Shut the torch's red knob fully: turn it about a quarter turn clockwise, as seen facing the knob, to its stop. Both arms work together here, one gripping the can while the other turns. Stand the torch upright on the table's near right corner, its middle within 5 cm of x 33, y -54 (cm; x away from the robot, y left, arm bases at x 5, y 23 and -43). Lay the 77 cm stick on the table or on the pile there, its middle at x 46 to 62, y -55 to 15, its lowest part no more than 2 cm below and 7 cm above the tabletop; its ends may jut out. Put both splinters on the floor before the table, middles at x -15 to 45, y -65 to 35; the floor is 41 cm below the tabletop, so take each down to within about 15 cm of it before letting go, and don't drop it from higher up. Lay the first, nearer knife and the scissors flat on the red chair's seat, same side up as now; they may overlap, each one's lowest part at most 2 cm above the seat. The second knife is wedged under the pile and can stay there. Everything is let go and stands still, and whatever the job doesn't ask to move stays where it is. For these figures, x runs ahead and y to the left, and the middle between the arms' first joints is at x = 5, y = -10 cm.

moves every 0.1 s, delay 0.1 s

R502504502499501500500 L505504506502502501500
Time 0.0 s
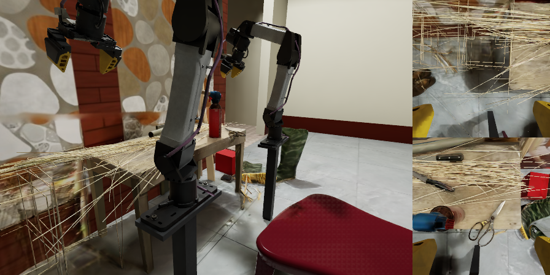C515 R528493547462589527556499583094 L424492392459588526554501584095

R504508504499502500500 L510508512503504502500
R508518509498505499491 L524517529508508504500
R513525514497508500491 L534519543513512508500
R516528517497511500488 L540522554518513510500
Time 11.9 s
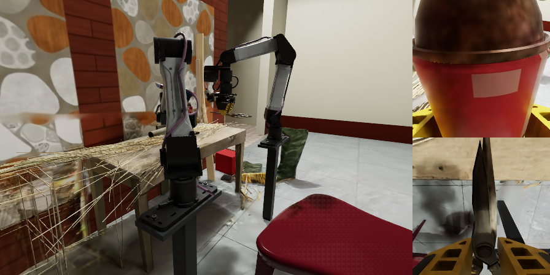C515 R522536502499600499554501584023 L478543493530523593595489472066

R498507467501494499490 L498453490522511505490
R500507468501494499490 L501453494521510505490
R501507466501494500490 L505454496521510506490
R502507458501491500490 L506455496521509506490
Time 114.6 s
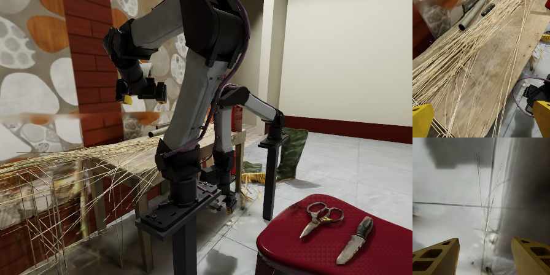C515 R519635455501600500413501549050 L451515432500561579600499501094

R496491498
R497495498
hold
R502501502
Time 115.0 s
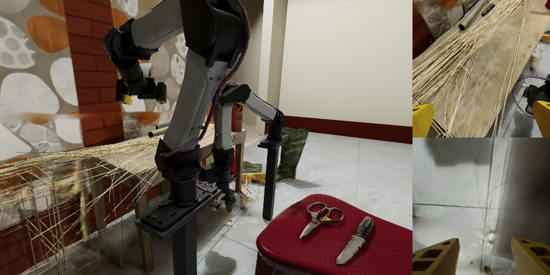C515 R517632454500600499413500549050 L451515432500561579600499501094

R501501502
hold
hold
hold
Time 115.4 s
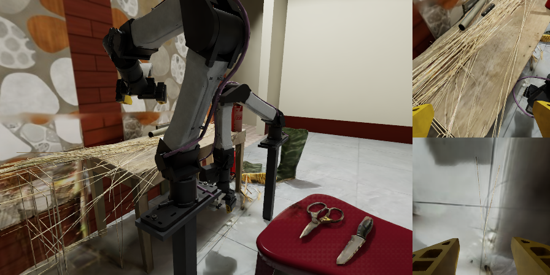C515 R518632454500600500413500548050 L451515432500561579600499501094

hold
hold
hold
hold
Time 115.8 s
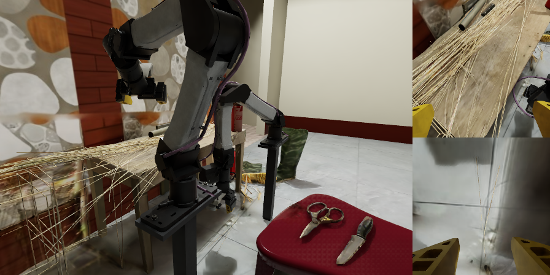C515 R518632454500600500413500548050 L451515432500561579600499501094

hold
hold
hold
hold
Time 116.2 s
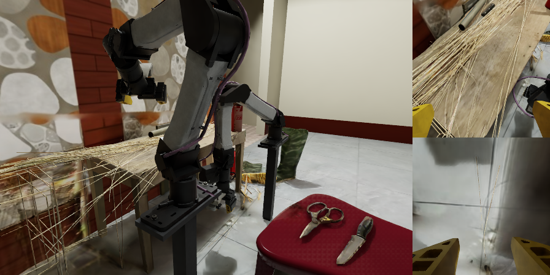C515 R518632454500600500413500548050 L451515432500561579600499501094

hold
hold
hold
hold
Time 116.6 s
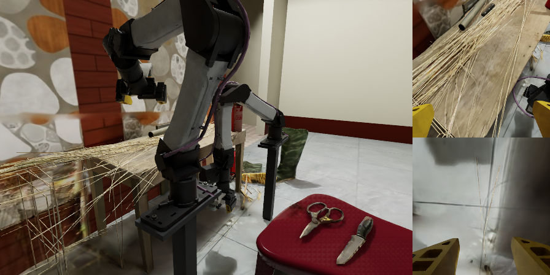C515 R518632454500600500413500548050 L451515432500561579600499501094

done
